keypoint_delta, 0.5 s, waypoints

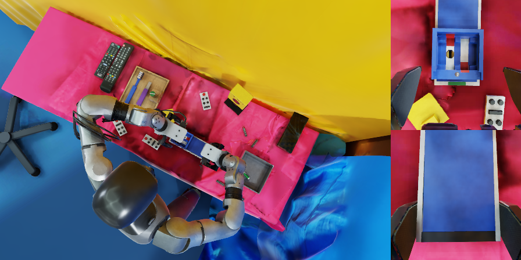R 48 1111 62, -54 79 29, 48 0 88, 66. L -71 1039 122, 41 88 -24, -48 -2 -88, 81. Camera 1131, 0 99 14, 100 0 0

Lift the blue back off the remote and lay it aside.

R500500500519500535481500465 L501500499496500497501500504
